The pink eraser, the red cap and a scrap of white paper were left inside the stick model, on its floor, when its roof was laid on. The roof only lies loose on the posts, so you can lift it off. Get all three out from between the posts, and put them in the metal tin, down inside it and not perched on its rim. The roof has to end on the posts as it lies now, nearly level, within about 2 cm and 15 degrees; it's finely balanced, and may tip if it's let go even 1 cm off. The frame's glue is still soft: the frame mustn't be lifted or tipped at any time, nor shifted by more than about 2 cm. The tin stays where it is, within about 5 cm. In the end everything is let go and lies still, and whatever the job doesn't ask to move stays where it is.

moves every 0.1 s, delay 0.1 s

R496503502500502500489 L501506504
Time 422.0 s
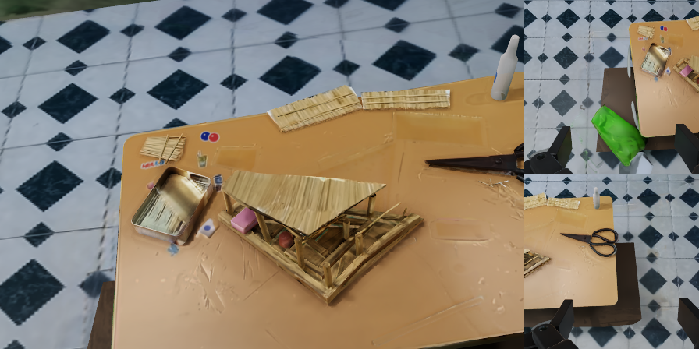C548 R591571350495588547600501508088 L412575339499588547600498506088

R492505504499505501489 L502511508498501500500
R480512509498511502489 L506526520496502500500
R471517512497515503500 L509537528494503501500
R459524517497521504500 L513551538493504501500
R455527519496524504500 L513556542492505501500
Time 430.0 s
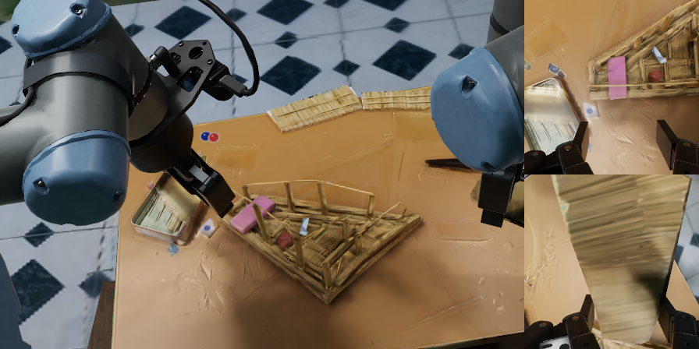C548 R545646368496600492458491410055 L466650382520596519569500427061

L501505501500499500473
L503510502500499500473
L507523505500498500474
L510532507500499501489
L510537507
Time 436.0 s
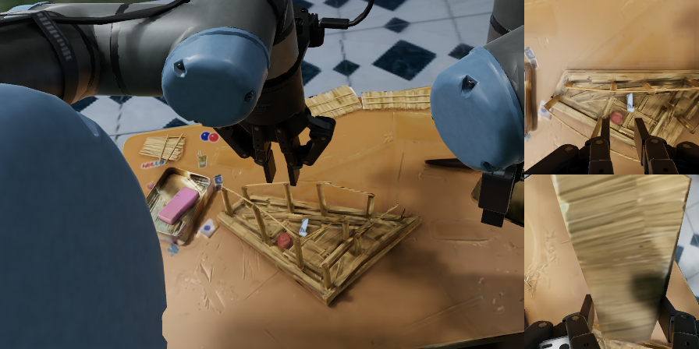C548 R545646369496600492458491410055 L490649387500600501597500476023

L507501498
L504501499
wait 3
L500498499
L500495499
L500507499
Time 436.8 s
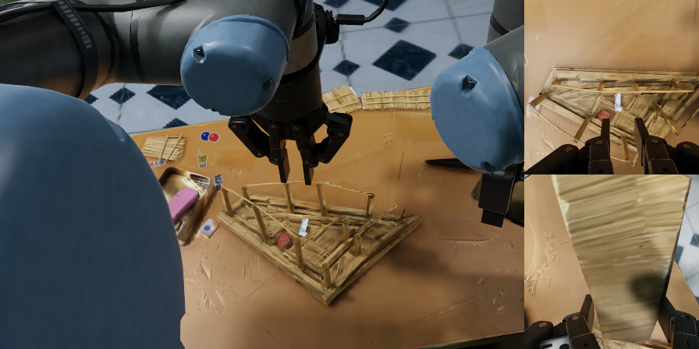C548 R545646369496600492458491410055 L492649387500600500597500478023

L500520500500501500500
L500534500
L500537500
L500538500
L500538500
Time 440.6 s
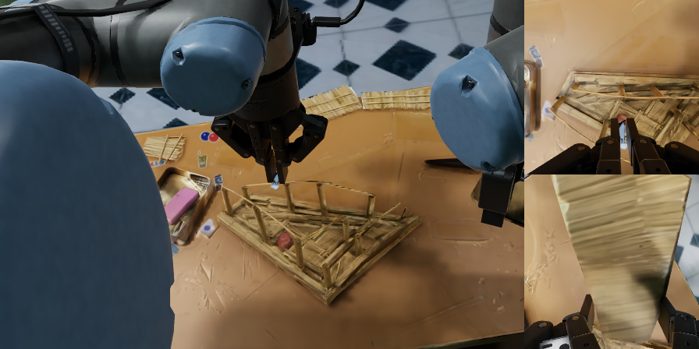C548 R545646369496600492458491410055 L482651391500600500598500479009

L444512530500496500492
L441513532500496500492
L443513531500496500492
L451511526
L458510523500498500492
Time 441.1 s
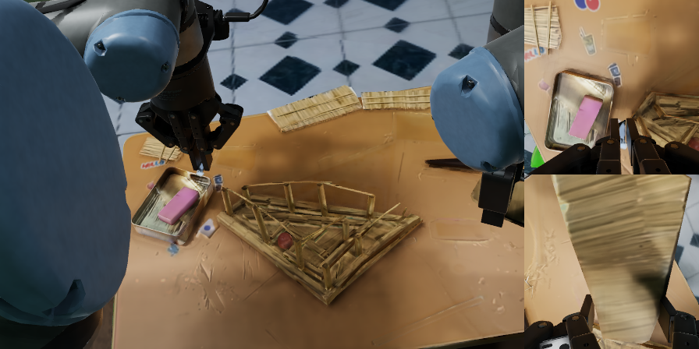C548 R545646369496600492458491410055 L456657404500600499599500484009

L470513516500498500492
L477517512
L489524506
L495528502
L499524500
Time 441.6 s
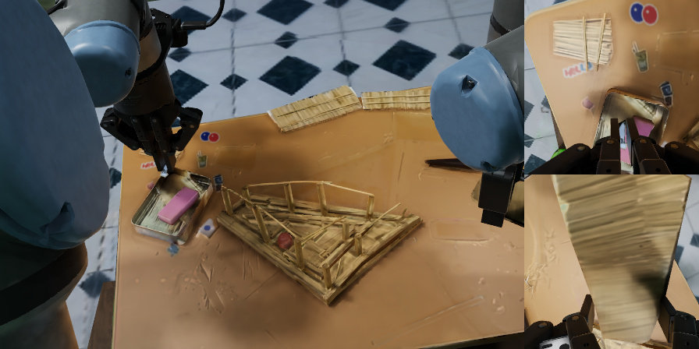C548 R545646369496600492458491410055 L447665408500600500599500486009

L500517500
L500508500
L500505499
hold
hold
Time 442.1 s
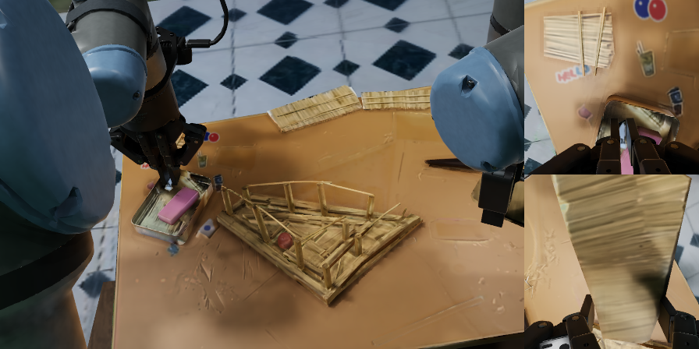C548 R545646369496600492458491410055 L447669408500600500599500486009

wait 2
L500500500500500500516
L500500500500500500516
L500500500500500500516
L500500500500500500507
L500494500
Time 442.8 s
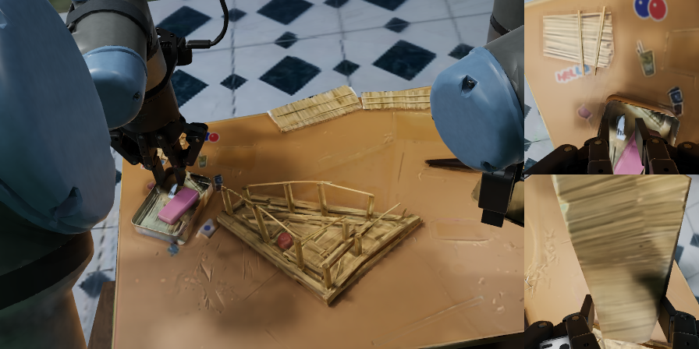C548 R545646369496600492458491410055 L447669408500600500599500486024

L500487500
L503473498500501500500
L506462497501503500500
L516464491500508500500
L523473486500512500500
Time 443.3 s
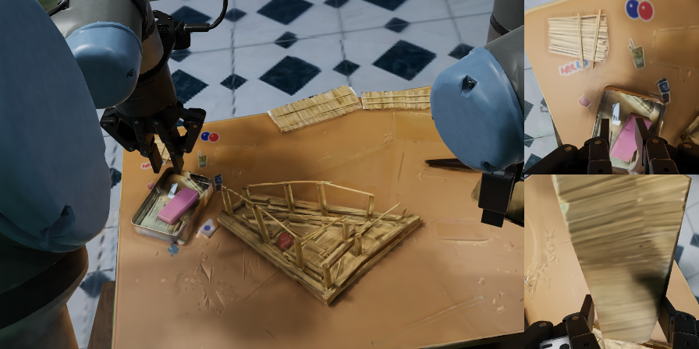C548 R545646369496600492458491410055 L449661407500600499599500484024

L535483478499517499500
L540486473499520499500
L547488468498524499500
L549488466498525499500
L547489467498524499500
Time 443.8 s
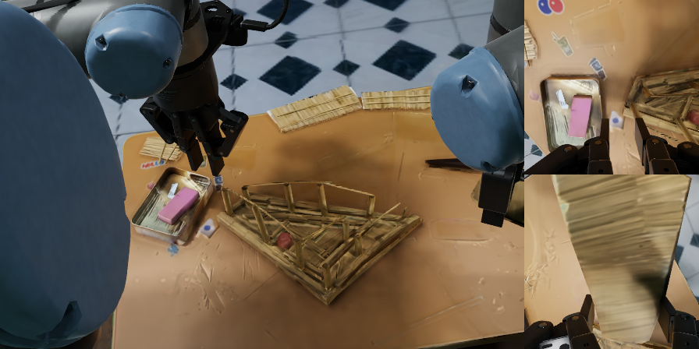C548 R545646369496600492458491410055 L468653395501600496588497452024

L544489470499522498500
L536491476499518499500
L530492480499515499500
L519494487499510500500
L512494492500507499500
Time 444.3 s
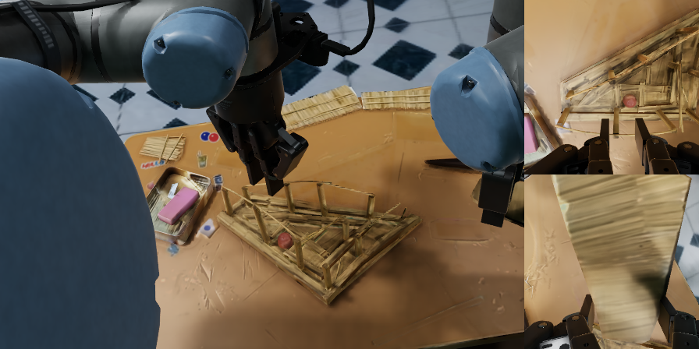C548 R545646369496600492458491410055 L484650385502600494571495430024

L506497496500503500500
L503497498
hold
hold
hold
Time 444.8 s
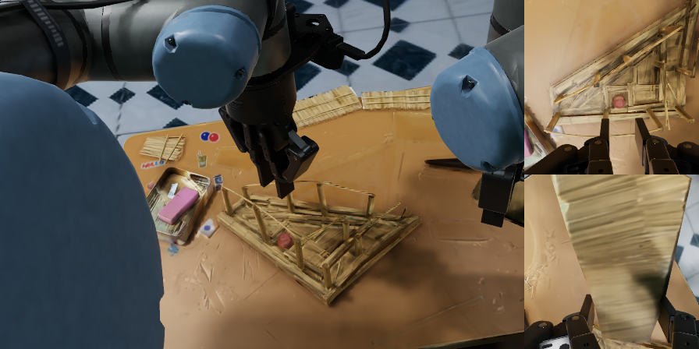C548 R545646369496600492458491410055 L486649384501600494569494428024

hold
L500505500
L501512499
L502525499
L502535497
L501540497
L501539497
L501532498
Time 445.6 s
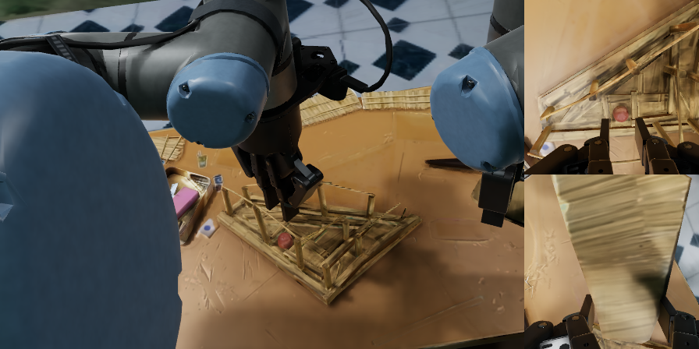C548 R545646369496600492458491410055 L486661383501600494569495428024

L501526498
L500518498
L500514498
L500508499
L500504499
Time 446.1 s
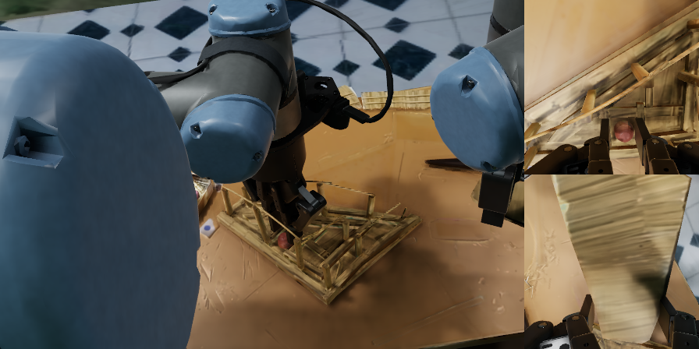C548 R545646369496600492458491410055 L486671383501600494569495428024

L500502499500500500484
L500501499500500500484
L500501500500500500485
L501501500500500500495
L501501500500500500495
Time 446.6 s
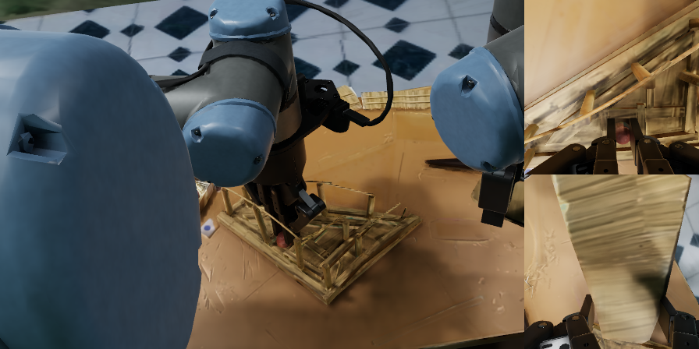C548 R545646369496600492458491410055 L487671383501600494569495428014

L500501500500500500495
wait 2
L500494500
L500487500
L499470501
L499457503
L497451505
L496453506
L484467511
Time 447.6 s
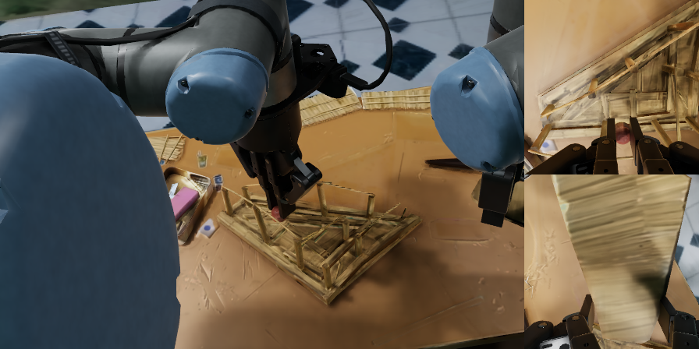C548 R545646369496600492458491410055 L486655384501600494569494428014

L473478515
L457495521
L450501524
L441508528
L437510530
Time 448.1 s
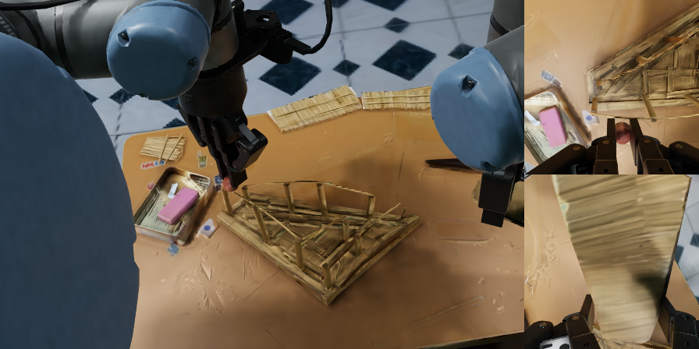C548 R545646369496600492458491410055 L470651391501600494569495428014

L443509528
L451507524
L465512517
L473519513
L487528507
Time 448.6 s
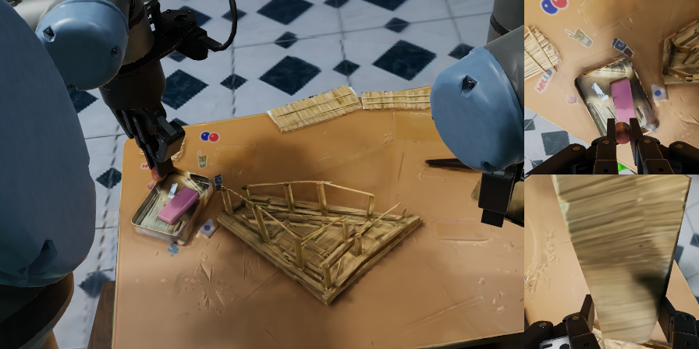C548 R545646369496600492458491410055 L446657401502600494569495428014

L494532503
L499527500
L500519500
L500508500
L500504500
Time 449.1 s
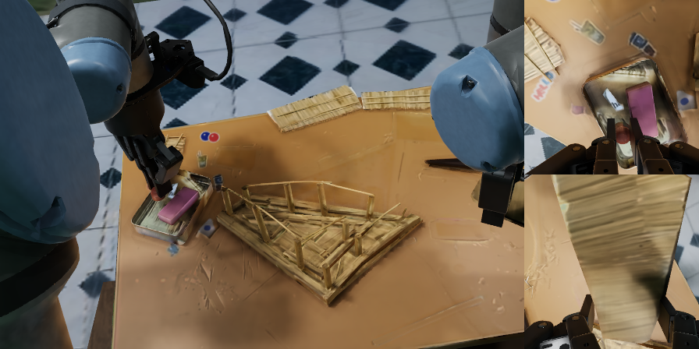C548 R545646369496600492458491410055 L445668402502600494569495428014

hold
hold
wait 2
R494500502 L500500500500499500514
R487500504 L500499500500499500509
R469501510 L500499500500500500509
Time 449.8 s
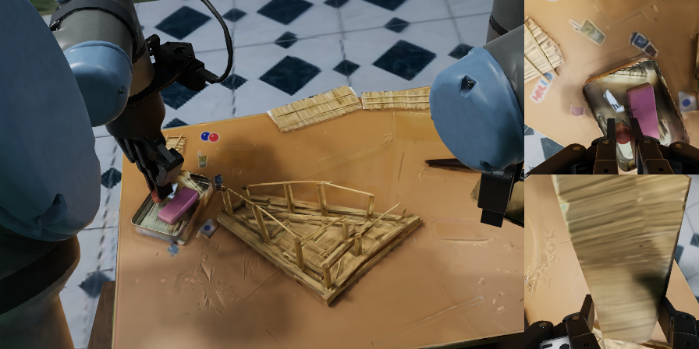C548 R545646369496600492458491410055 L445668402501600494570495428019

R457501515
R441501521 L500494500
R434500523 L500488500
R428501524 L497475499501497499537
R429501524 L495466498502495499537
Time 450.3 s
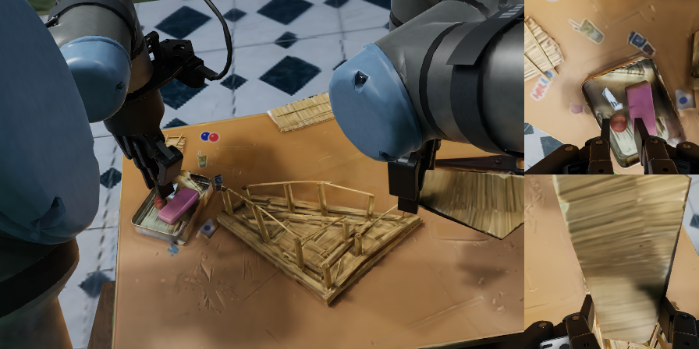C548 R522647376496600492458491410055 L445666402502600494570494428024

R429502525 L488466495503488499537
R429502525 L484472492504484500525
R434502523 L476476488506476499512
R440501520 L472476486508472499500
R452502516 L470476485509471498500
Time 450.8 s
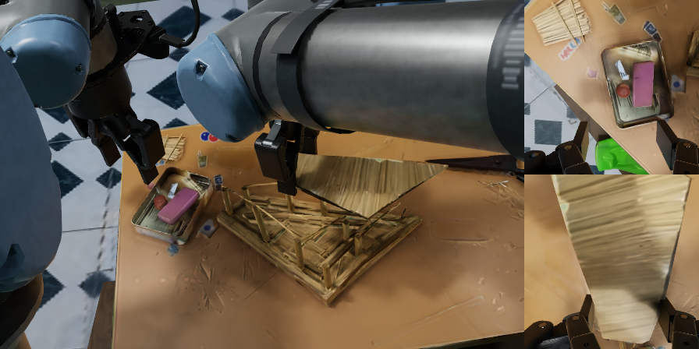C548 R490647386496600492458491410055 L438653398503600500585498447061

R459503513 L472478485508472499500
R474512508 L478481488506477499500
R482521505 L482485491505481499500
R493526502 L488489495504489499500
R496526500 L491493496503492499500
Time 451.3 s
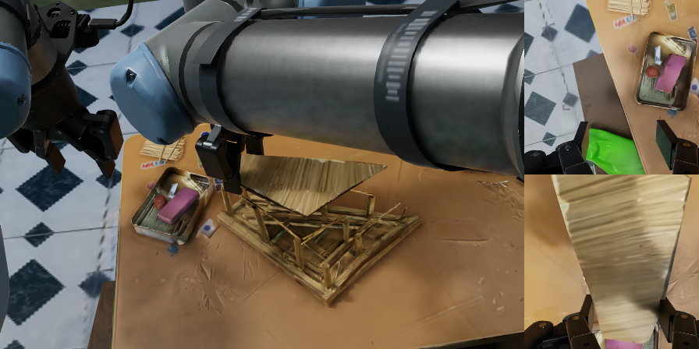C548 R476653391496600492458491410055 L427644392502599513599500483061

R500519499 L496496498501497500500
R500513499 L498498499
R499506499
R499503499
hold
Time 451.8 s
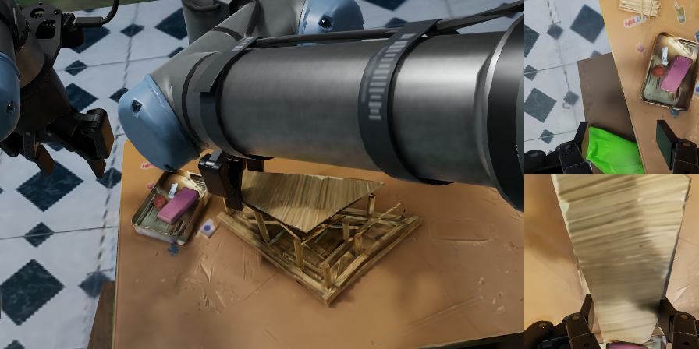C548 R476659391496600492458491410055 L426644391502599513599500486061

hold
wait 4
R500500500500500500522
R500500500500500500522
R500500500500500500522
R500500500500500500512
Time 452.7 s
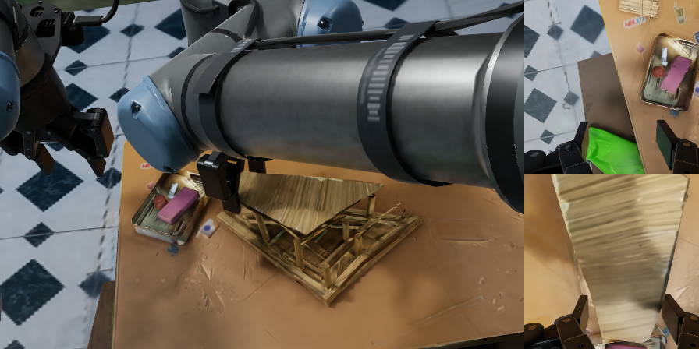C548 R476659390496600492458491410071 L426643391502599513599500486061

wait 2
R500495500
R500490500
R499475500
R497463500500500498500
R494454499500499496500
